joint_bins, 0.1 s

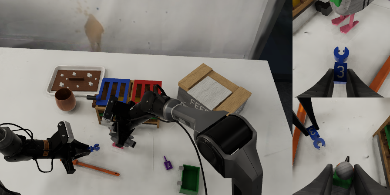R joints 34 111 -73 45 36 -76, 292 74 101, 7 60 -80, 99 -11 1, 25. L joints 7 100 -17 81 -51 -15, 238 171 46, 37 -69 -62, -89 -46 0, 15. Camera -152 -69 821, 63 5 -77, 8 -100 0

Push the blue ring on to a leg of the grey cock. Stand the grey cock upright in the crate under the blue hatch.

130 131 122 126 131 129 0 128 128 128 128 128 128 0
